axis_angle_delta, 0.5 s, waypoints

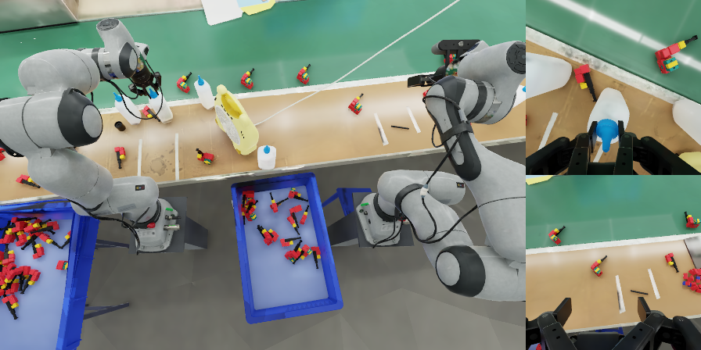R 347 -528 410, 48 1 -88, 0 -100 -1, 89. L 496 480 183, -2 -2 -100, 50 -87 1, 31. Camera -221 25 1179, 32 -1 -95, -3 -100 0

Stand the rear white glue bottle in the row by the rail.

right gripper: 8.9
left position: 0.4 -0.2 -0.2; rotation: 0.62 -0.72 0.33 1.8; gripper: 0.0
